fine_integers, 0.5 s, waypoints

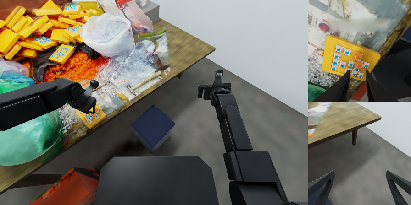R 608 -271 71, 83 -9 -55, -1 -99 14, 99. L 475 310 60, -1 -2 -100, -40 -92 3, 30. Base. Camera 221 27 584, 49 -2 -87, -1 -100 2
60783,-27147,7064,26538,858,14246,9912,47511,31024,6029,30514,-6399,-149,3012,0,0,0

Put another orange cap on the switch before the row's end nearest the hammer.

60783,-27128,7062,26540,865,14246,9911,51791,36137,6512,29746,-9390,61,3096,-1,-8,-4
